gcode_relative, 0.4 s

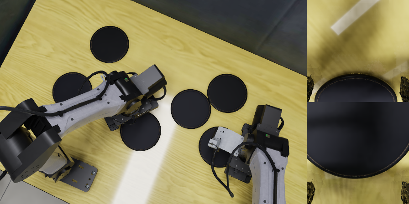R 223 -209 23, 1 -1 -100, 100 -2 1, 94. L 211 112 23, 0 -1 -100, 78 -62 0, 94. Camera 62 -20 1059, 19 8 -98, 40 -92 0

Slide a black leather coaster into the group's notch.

T1 G91 G1 X0.0 Y1.1 Z-5.4 A0.1 B0.1 C0.2 S94.0
T2 G91 G1 X-1.2 Y-0.7 Z-5.0 A-0.2 B0.3 C0.4 S94.0
